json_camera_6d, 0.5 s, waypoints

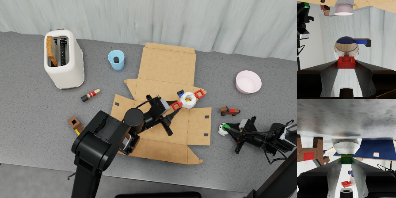R 330 117 941, -78 -34 53, -55 76 -33, 18. L 104 26 834, 88 -42 25, -48 -81 34, 29. Camera 956, 1 -40 -92
{"right": {"position": [0.330, 0.117, 0.941], "rotation": [0.297, 0.551, 0.780, -0.555, 0.764, -0.329], "gripper": 0.018}, "left": {"position": [0.104, 0.026, 0.834], "rotation": [-0.060, 0.412, 0.909, -0.480, -0.810, 0.336], "gripper": 0.029}}

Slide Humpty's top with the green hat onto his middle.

{"right": {"position": [0.288, 0.022, 0.863], "rotation": [0.218, 0.606, 0.765, -0.733, 0.619, -0.282], "gripper": 0.000}, "left": {"position": [0.104, 0.025, 0.832], "rotation": [-0.051, 0.415, 0.909, -0.480, -0.808, 0.342], "gripper": 0.000}}
